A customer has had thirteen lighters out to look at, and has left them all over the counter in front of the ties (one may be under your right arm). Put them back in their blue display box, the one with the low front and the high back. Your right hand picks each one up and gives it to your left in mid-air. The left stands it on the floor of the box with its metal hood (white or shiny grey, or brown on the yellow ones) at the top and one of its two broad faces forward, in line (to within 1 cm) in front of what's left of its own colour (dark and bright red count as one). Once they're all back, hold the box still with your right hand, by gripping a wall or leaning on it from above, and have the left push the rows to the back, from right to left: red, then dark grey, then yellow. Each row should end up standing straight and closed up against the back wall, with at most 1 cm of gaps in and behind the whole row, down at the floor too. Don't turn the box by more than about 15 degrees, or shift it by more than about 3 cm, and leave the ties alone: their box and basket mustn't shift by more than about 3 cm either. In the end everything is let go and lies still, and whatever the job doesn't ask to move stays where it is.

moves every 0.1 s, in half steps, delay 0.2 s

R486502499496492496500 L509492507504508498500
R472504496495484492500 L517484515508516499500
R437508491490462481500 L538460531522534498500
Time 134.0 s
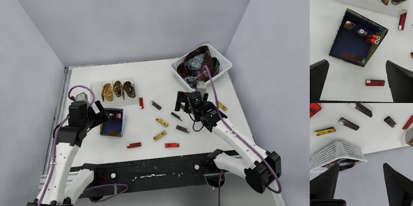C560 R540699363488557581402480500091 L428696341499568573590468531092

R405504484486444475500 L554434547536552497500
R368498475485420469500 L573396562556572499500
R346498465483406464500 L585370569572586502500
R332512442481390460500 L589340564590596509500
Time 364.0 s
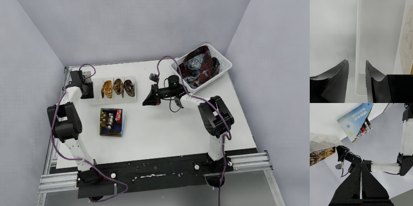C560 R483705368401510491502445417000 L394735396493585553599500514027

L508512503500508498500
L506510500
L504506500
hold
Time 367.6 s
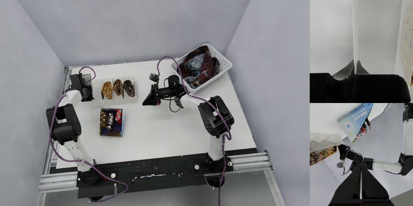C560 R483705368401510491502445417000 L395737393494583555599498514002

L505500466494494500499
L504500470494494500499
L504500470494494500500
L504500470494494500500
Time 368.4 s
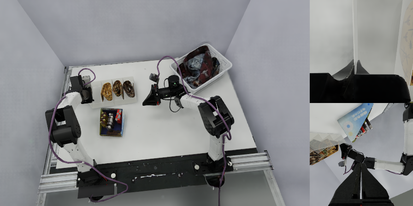C560 R483705368401510491502445417000 L395737389492584554598498517002

L503500492
L502500494
L502500498
L504500500
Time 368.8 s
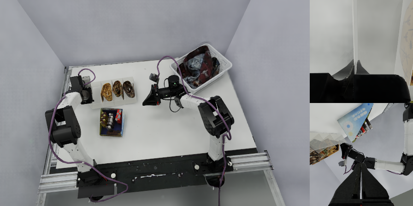C560 R483705368401510491502445417000 L395737388492585553598498518002

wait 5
L502498502502502500525
L500498502502502500525
L500498504502502500522
L497490514506500500500
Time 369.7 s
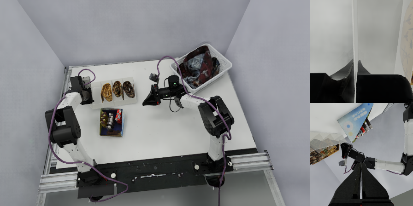C560 R483705368401510491502445417000 L396738386492586550598498518024

L497488518508500503500
L495488518508500503500
L497488518508500503500
L495488518508500501500
L497488516508500501500
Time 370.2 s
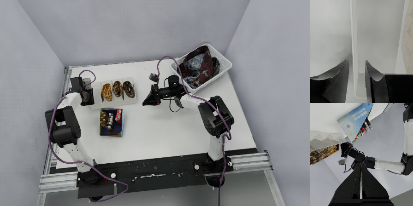C560 R483705368401510491502445417000 L396738386492586550598498518026

L497482514
L497476512
L497452508
L497428508
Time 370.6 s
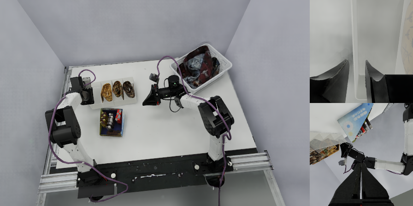C560 R483705368401510491502445417000 L395738387492585552598498518026

L498406500500498500500
L501396490
L514410475492498499500
L525428462488500499500
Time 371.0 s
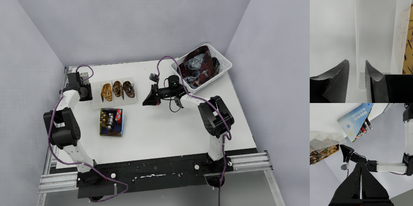C560 R483705368401510491502445417000 L395725391491582556598499518026

L565458445484502501474
L598476436484504505474
L635484417485506509484
L653494392487504513500
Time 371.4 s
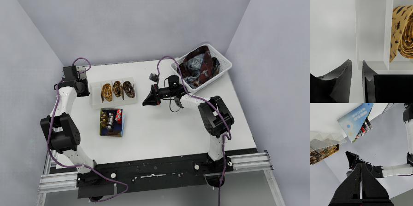C560 R483705368401510491502445417000 L401712388491582557599501515000

R478502504 L646502364489502517500
R457504506504498500500 L633504351494500520500
R413506509506498502500 L606510342500498522500
R375508506509496507500 L586514339504496522500
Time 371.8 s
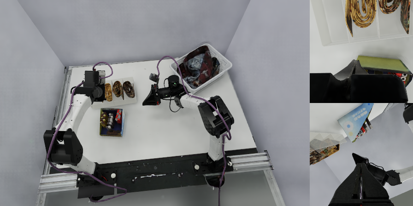C560 R482706369401510492501445417000 L429707372492581558600508502000

R350510493511496509500 L555524346510494521500
R344510489511498511500 L532528356512494521500
R378516490507502509500 L504536380514492519500
R410520496503504506500 L488538399517492517500
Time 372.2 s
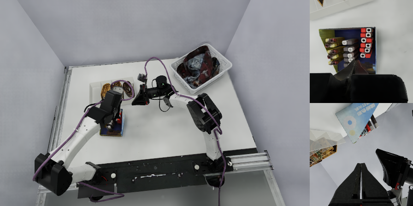C560 R461709369401509488506448415000 L446706347494575566599515492000

R452524502500506502500 L477554434513490513500
R475528508498506500500 L475566460511488511500
R489518507 L472576496505486506500
R492510503 L478580520504486502500
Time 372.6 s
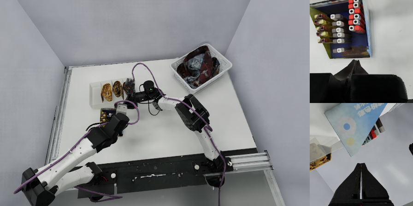C560 R451715367401509488506447415000 L447711334494568573598519490000

R492500501 L481576535504490498500
R492494499 L485574541504492496500
R492494499 L491570537
R494494498 L499564536
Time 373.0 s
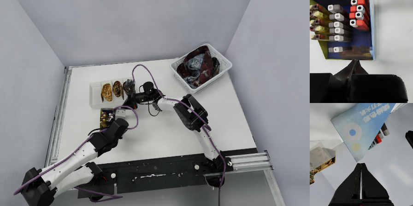C560 R450717368401509489504447415000 L444721336491566574598519496000

R494494498 L503552532500502502500
R494494498 L504546528498502504500
R494496498 L500536518498500506500
R496498500 L495532510496500506500
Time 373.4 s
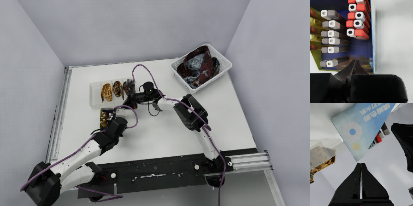C560 R450716368401508489505447415000 L444727341492565576598518496000

L492528501494498505500
L488528495494498505500
L489530493491498507500
L487530491491498507500
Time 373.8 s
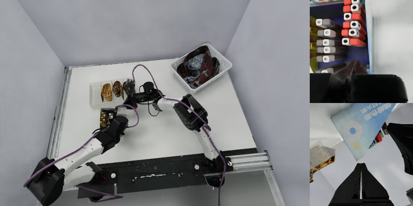C560 R450716368401508489505448415000 L445727344492563577598517496000

L487528491491498507500
L489518493494498505500
L496508498
hold
